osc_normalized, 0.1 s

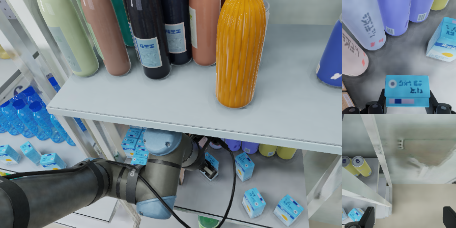R 377 -347 418, 48 -2 -88, -1 -100 2, 88. L 441 81 76, 35 -26 -90, -59 -81 0, 50. Camera 72 10 757, 61 26 -75, 25 -96 -12

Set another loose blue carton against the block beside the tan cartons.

[0.000, 0.000, 0.000, 0.000, 0.000, 0.000, -1.00, -0.076, -0.001, 0.001, 0.003, 0.003, 0.001, 0.79]
